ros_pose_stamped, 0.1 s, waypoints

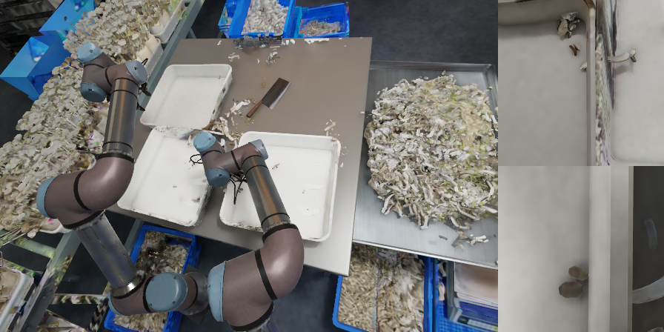R 489 345 49, 3 -13 -99, -23 96 -13, 11. L 593 810 293, 13 2 -99, -97 -18 -13, 72. Camera 196 -136 1058, 31 40 -86, 44 -86 -24
right_pose: {position: {x: 0.4890, y: 0.3455, z: 0.0489}, orientation: {x: -0.119, y: 0.991, z: -0.066, w: 0.008}}
right_gripper: {position: 0.0107}
left_pose: {position: {x: 0.5934, y: 0.8101, z: 0.2930}, orientation: {x: -0.767, y: 0.638, z: -0.043, w: 0.051}}
left_gripper: {position: 0.0721}

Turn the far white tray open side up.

right_pose: {position: {x: 0.4898, y: 0.3459, z: 0.0428}, orientation: {x: -0.117, y: 0.991, z: -0.068, w: 0.010}}
right_gripper: {position: 0.0000}
left_pose: {position: {x: 0.5934, y: 0.8099, z: 0.2930}, orientation: {x: -0.764, y: 0.642, z: -0.045, w: 0.051}}
left_gripper: {position: 0.0716}
